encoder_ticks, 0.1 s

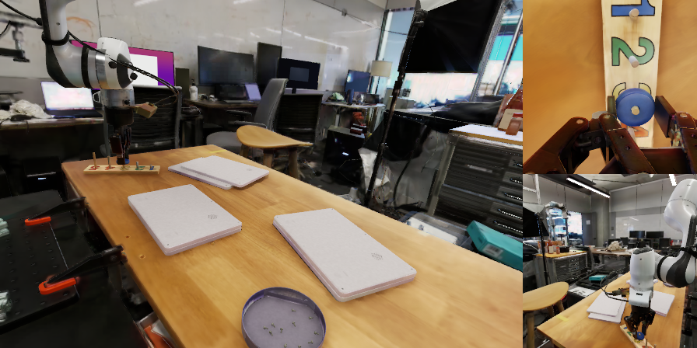R joints 15 28 25 -130 -27 154 -85, 387 353 43, 0 0 -100, -55 -83 0, 38. Camera 107 -541 333, 67 66 -34, 72 -69 8
2215,2369,2328,568,1740,3798,1080,38

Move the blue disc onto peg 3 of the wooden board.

2223,2385,2318,575,1730,3806,1087,0
